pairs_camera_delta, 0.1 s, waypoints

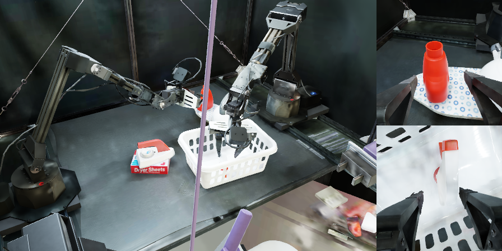R 129 95 1024, -11 89 43, -99 -9 -7, 45. L 41 -120 1227, 67 -21 71, 73 36 -58, 60. Camera 699, 0 -83 -55

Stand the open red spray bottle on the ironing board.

R: position x=-4 y=-49 z=-37 rotation rx=-1.2 ry=-0.5 rz=+1.2 grip=+1 | L: position x=-4 y=-37 z=-29 rotation rx=+0.3 ry=-0.3 rz=+0.2 grip=+1
